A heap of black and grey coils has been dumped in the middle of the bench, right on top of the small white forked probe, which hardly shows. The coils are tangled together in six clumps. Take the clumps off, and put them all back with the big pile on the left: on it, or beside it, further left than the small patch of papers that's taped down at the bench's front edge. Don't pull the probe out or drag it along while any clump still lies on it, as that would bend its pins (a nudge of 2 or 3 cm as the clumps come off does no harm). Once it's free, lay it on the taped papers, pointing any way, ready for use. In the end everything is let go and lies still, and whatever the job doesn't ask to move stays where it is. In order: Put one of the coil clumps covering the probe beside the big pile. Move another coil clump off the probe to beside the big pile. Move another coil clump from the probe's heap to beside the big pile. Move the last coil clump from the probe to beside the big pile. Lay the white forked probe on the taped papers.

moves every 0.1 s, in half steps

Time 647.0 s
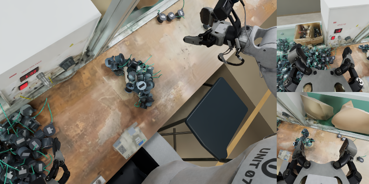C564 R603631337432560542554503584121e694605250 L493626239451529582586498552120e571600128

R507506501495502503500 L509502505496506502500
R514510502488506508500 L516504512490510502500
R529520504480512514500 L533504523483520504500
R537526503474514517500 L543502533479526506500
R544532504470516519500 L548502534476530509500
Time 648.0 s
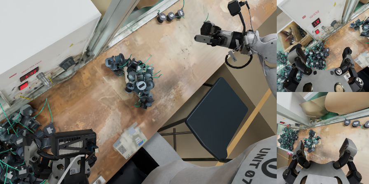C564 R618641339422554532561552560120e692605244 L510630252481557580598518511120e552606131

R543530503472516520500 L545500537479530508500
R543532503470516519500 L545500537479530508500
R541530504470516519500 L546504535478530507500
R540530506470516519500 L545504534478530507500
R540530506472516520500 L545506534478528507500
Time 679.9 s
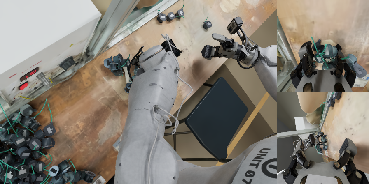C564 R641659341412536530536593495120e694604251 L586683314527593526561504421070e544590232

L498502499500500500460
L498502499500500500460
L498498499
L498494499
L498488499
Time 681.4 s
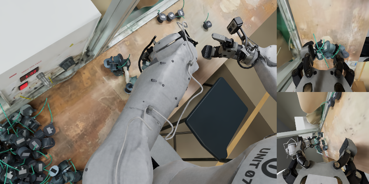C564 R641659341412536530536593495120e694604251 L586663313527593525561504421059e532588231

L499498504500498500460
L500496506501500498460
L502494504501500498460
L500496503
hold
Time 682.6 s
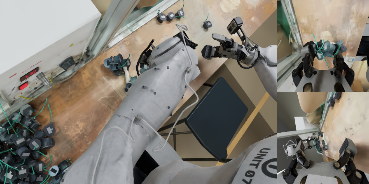C564 R641659341412536530536593495120e694604251 L581658307526593526564504423059e523588226

L466494441501496498490
L466502438500496500490
L462504437500494500490
L465502437500494500490e457520440
L462504437e461518439
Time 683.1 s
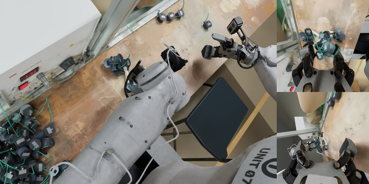C564 R641659341412536530536593495120e694604251 L571657293524593528568504427059e510591213

L468504437498496499490
L463508439498494499490
L465510440500494500490
L465514440500494500490
L466518438498494499490
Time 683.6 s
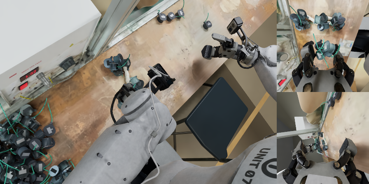C564 R641659341412536530536593495120e694604251 L562659278523593529572504431059e502593198

L465520437498494499490
L465522437500494500490e480506429
L466524438500494500490e484506430
L469522438498494499490
L465522440498494499490
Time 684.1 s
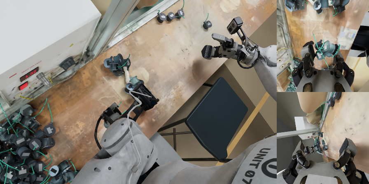C564 R641659341412536530536593495120e694604251 L553664264522593531576504435059e496592182

L466522438498494499490
L465524437497494500490
L468522437499494502490
L465522437500494500490
L468524440
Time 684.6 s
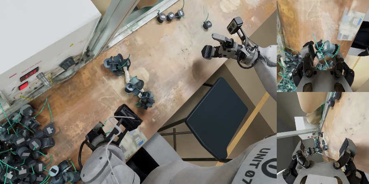C564 R641659341412536530536593495120e694604251 L544669250520592533579504439058e493588168

L467526447497496500490e501488445
L481518467e503496466
L483516474
L480516477
L474520472
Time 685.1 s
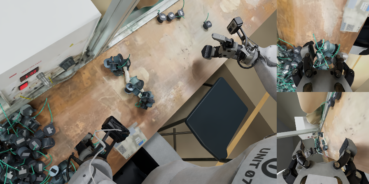C564 R641659341412536530536593495120e694604251 L538673243519593532580504440058e493585160

L487512481
L489508485
L489508485
L486510482
L490508484
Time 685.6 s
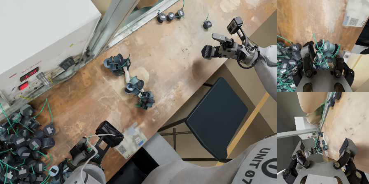C564 R641659341412536530536593495120e694604251 L534675240519593532580504440058e492584157

L492506485
L492506485
L489508485
L492506488
L497504492498500499526
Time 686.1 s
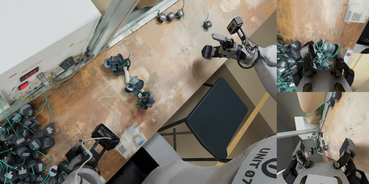C564 R641659341412536530536593495120e694604251 L532676238519593532580504440059e492582155

L501502493498502499526
L501504493500502500523
L500504494499500502506
L500504494
L501502496
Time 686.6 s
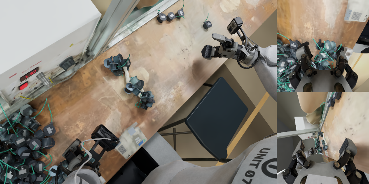C564 R641659341412536530536593495120e694604251 L532676238519593532580504440083e492582155

hold
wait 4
L498488496
L497476492
L492448491
L492426491
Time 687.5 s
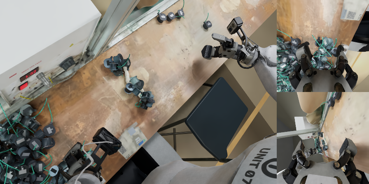C564 R641659341412536530536593495120e694604251 L532670235520593531580503440083e491579153

L502440507502510504500
L513464522502522507500
L523482534502530510500
L525490538502534510500
L531496543499534510500
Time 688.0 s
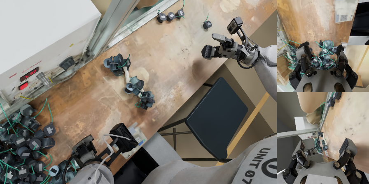C564 R641659341412536530536593495120e694604251 L537663241520595526564508423083e490580159

L531500549499534513500
L539500553501536511500e512540572
L537500551501534511500e516536570
L539500553499534510500
L539500553499534510500
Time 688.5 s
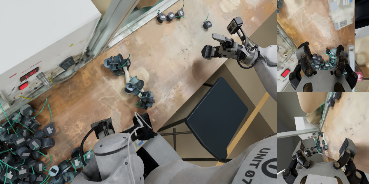C564 R641659341412536530536593495120e694604251 L547663253517597519535512407083e493587177

L536500553501534511505
L536500550501536511505
L536500550501536511500
L536500553499534513500
L536500553499534513500
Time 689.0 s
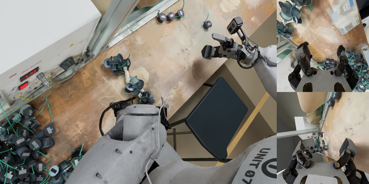C564 R641659341412536530536593495120e694604251 L557663266512598513503513401088e498589197

L537500551501534511500
L534500552501534511500
L536500550499534513500e533460590
L534500549499534513500e534450591
L527500551501536514500
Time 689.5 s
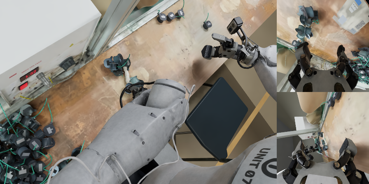C564 R641659341412536530536593495120e694604251 L567664278506599510471511405088e507583217

L521502540499536513505
L520500531498534511505e537452561
L525502538501522508500e542448564
L523502550503512508500
L516504533502504504500
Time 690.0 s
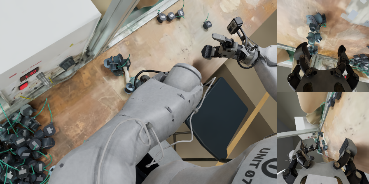C564 R641659341412536530536593495120e694604251 L575665287501600509451508413092e517576231

L516504525
L517506523e533470532
L521506524e538462536
L507502528
L506502521
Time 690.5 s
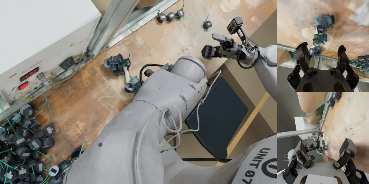C564 R641659341412536530536593495120e694604251 L578666292501600509451508413092e524571236

L506502511e520474517
L508502507e521470518
L502500515
L505502515
L509502514
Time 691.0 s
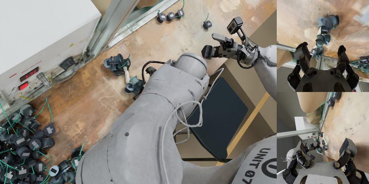C564 R641659341412536530536593495120e694604251 L580667295501600509451508413092e529568239

L506502508e519486512
L505502504e513484509
L496498505
hold
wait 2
L500510503
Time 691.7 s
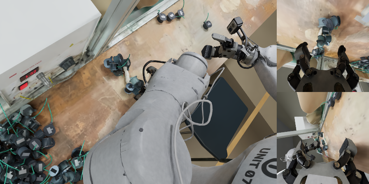C564 R641659341412536530536593495120e694604251 L581667295501600509451508413092e531567240

L502522504
L503542503
L505556504
L502556501
L502550501
